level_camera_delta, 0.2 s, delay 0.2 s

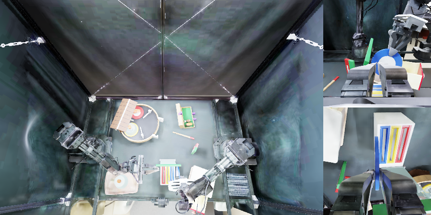R 94 1013 29, -11 95 31, -99 -11 -1, 5. L -29 986 75, 100 9 1, 1 0 -100, 0. Camera 1245, 0 91 42, 100 0 0

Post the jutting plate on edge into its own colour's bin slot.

R483511504501501499495 L500500500500500500500
